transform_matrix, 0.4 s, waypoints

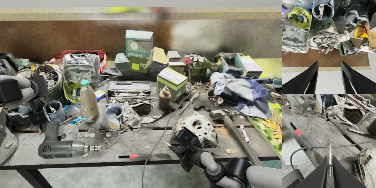R 341 -99 82, 62 62 -48, 75 -65 15, 9. L 469 379 257, 67 30 -68, -41 91 0, 39. Camera -28 38 743, 70 -3 -72, -3 -100 1
right matrix: 0.219 0.749 0.625 0.341 0.451 -0.646 0.616 -0.099 0.865 0.147 -0.479 0.082; gripper: 0.009
left matrix: -0.624 -0.407 0.667 0.469 -0.279 0.914 0.296 0.379 -0.730 -0.002 -0.684 0.257; gripper: 0.039

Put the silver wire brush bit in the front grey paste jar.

right matrix: -0.017 0.907 0.422 0.391 0.727 -0.279 0.628 -0.013 0.686 0.317 -0.654 0.148; gripper: 0.000
left matrix: -0.625 -0.406 0.667 0.469 -0.279 0.914 0.295 0.379 -0.729 -0.002 -0.684 0.256; gripper: 0.041
